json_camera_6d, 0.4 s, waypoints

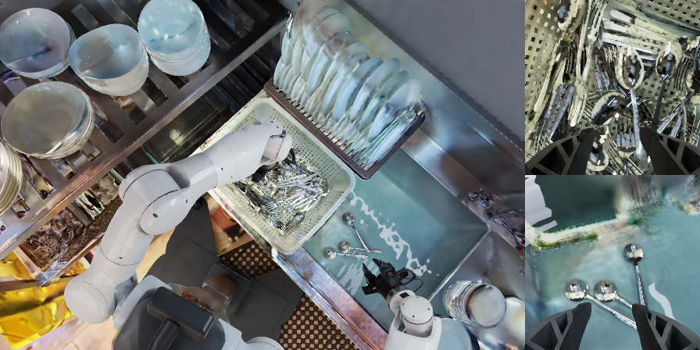R 353 297 1150, -24 -35 90, 92 -39 9, 36. L 4 -24 1103, -5 20 98, 39 -90 21, 38. Camera 1367, 0 -21 -98
{"right": {"position": [0.353, 0.297, 1.150], "rotation": [-0.321, -0.850, -0.418, 0.916, -0.391, 0.091], "gripper": 0.036}, "left": {"position": [0.004, -0.024, 1.103], "rotation": [-0.918, -0.394, 0.038, 0.393, -0.896, 0.205], "gripper": 0.038}}

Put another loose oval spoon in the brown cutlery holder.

{"right": {"position": [0.353, 0.297, 1.150], "rotation": [-0.322, -0.849, -0.419, 0.916, -0.392, 0.091], "gripper": 0.037}, "left": {"position": [0.035, -0.031, 1.111], "rotation": [-0.919, -0.391, 0.051, 0.393, -0.898, 0.198], "gripper": 0.039}}
